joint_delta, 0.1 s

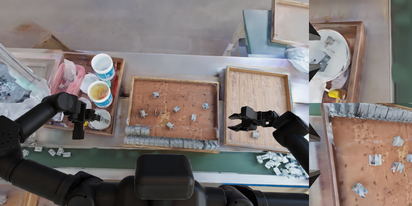R joints 70 -91 -46 -101 -37 -2 54, 361 -361 173, 10 60 -79, 99 -15 1, 44. L joints 66 108 42 -98 -49 -48 -23, 365 354 119, 10 -20 -98, -1 98 -20, 38. Camera 47 19 1227, 36 2 -93, 5 -100 0

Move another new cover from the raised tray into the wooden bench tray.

R498496496477472496489501 L500500500500500500500501
